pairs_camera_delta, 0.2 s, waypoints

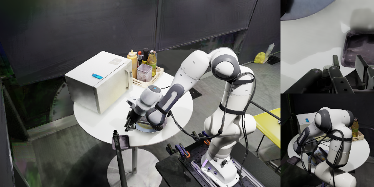R -82 213 1265, -46 70 55, 15 67 -73, 30. Camera 1031, 0 -78 -63

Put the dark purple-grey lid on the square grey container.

position x=-17 y=+10 z=-1 rotation rx=-3.6 ry=-0.3 rz=+2.8
